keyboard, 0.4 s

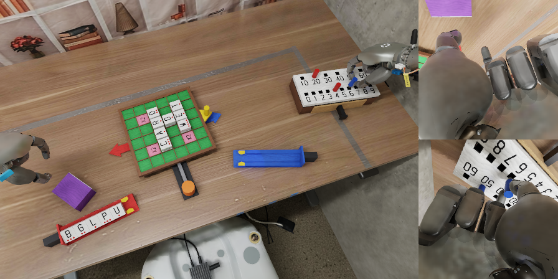R 436 692 534, 0 100 -1, 16 -1 -99, 11, tips -57 -153 227, -56 -172 228, -30 -138 133, -6 -138 135, 8 -150 123. L -387 633 237, 0 100 0, -33 0 94, 40, tips -67 140 221, -68 192 222, -35 150 122, -17 156 123, 5 158 114. Camera 783, 0 90 44, 100 0 0

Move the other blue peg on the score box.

R> a18 r36 s4 x2 L> z2
